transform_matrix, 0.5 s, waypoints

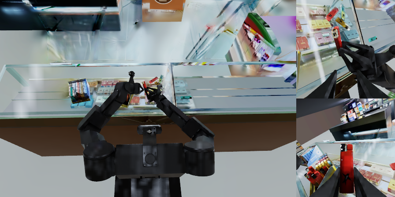R 533 -2 118, 75 66 -4, 59 -70 -39, 22. L 490 42 177, 34 -59 -74, -29 -81 51, 33. Camera -146 20 1181, 49 -2 -87, -3 -100 1
right matrix: 0.288 0.595 0.751 0.533 -0.273 -0.701 0.659 -0.002 0.918 -0.394 -0.039 0.118; gripper: 0.022
left matrix: 0.896 -0.286 0.339 0.490 -0.037 -0.810 -0.585 0.042 0.442 0.512 -0.736 0.177; gripper: 0.033

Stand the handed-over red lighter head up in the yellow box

right matrix: 0.246 0.689 0.682 0.525 -0.309 -0.611 0.729 -0.014 0.919 -0.390 0.063 0.119; gripper: 0.012
left matrix: 0.896 -0.287 0.337 0.503 -0.042 -0.813 -0.581 0.026 0.441 0.507 -0.740 0.177; gripper: 0.034
